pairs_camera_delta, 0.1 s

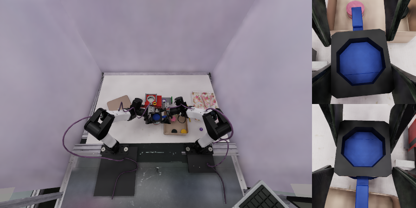R 40 98 941, -93 25 27, -8 -85 52, 85. L -7 104 945, 92 22 32, -2 85 -52, 78. Camera 945, 1 -51 -86

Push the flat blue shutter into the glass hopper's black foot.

R: position x=+0 y=+0 z=+2 rotation rx=+0.2 ry=+0.6 rz=+0.1 grip=+1 | L: position x=+0 y=+0 z=+0 rotation rx=-0.1 ry=+0.0 rz=+0.0 grip=-16
